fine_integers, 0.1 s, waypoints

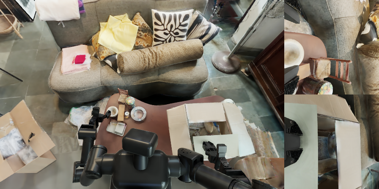R 166 -463 353, 72 5 -69, 6 -100 0, 0. L 461 349 215, 80 -11 -59, -16 -99 -3, 82. Camera -32 -10 1491, 45 2 -89, 3 -100 0
16596,-46270,35290,-28627,-901,-12302,0,46113,34903,21533,27545,-2347,13917,8240

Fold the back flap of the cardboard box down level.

17395,-46245,33890,-28602,-945,-12327,0,46193,34861,21459,27546,-2346,13916,8240
